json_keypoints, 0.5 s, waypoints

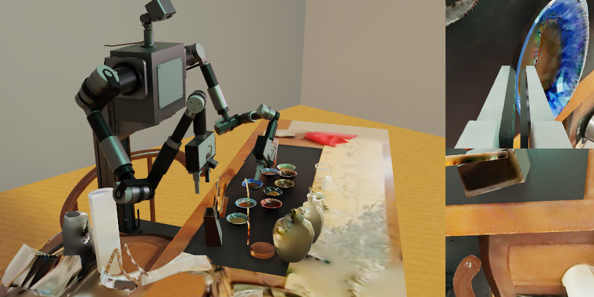R 400 -413 226, 2 2 -100, 2 -100 -2, 82. L 466 15 82, -7 -68 -73, -6 -73 68, 2. Camera 958 -1737 876, -32 88 -34, 94 35 0
{"right": {"points": [397.6, -415.0, 346.0, 399.5, -362.2, 226.9, 401.3, -463.9, 225.2]}, "left": {"points": [474.3, 96.6, 169.1, 465.4, 6.9, 89.1, 466.8, 22.9, 74.1]}}

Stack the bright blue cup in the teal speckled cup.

{"right": {"points": [397.6, -414.8, 345.8, 399.6, -362.1, 226.6, 401.3, -463.8, 225.1]}, "left": {"points": [463.6, -90.6, 172.6, 467.7, -180.0, 92.1, 466.9, -165.4, 78.4]}}
